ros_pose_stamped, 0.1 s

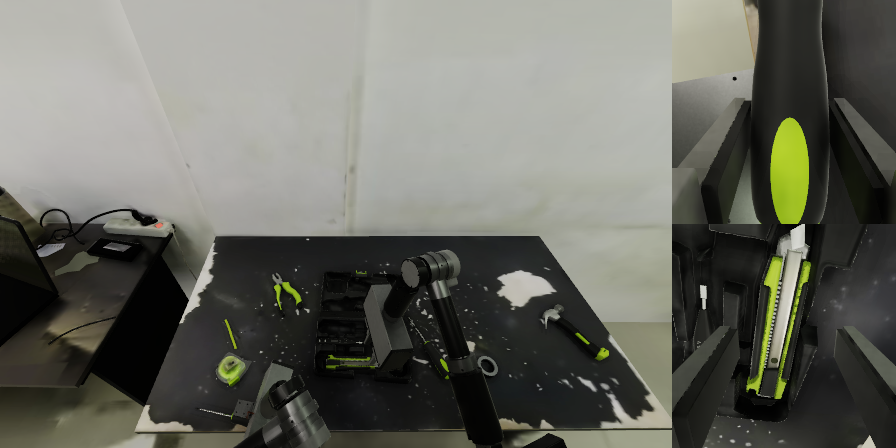R 434 -87 90, -3 17 -99, -99 -16 0, 38. L 306 164 34, 8 33 -94, 98 -18 2, 28. Base. Camera 143 -1 774, 73 -1 -69, 0 -100 1
right_pose: {position: {x: 0.4343, y: -0.0870, z: 0.0901}, orientation: {x: -0.758, y: 0.646, z: 0.066, w: 0.055}}
right_gripper: {position: 0.0382}
left_pose: {position: {x: 0.3064, y: 0.1643, z: 0.0335}, orientation: {x: -0.756, y: -0.631, z: -0.139, w: 0.105}}
left_gripper: {position: 0.0282}
base: {forward: 0.0000, left: 0.0000, turn_left: 0.000}

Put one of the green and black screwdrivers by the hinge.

right_pose: {position: {x: 0.4366, y: -0.1196, z: 0.0988}, orientation: {x: -0.861, y: 0.504, z: 0.056, w: 0.043}}
right_gripper: {position: 0.0372}
left_pose: {position: {x: 0.3043, y: 0.1635, z: 0.0707}, orientation: {x: -0.771, y: -0.612, z: -0.135, w: 0.112}}
left_gripper: {position: 0.0140}
base: {forward: 0.0000, left: 0.0000, turn_left: 0.001}
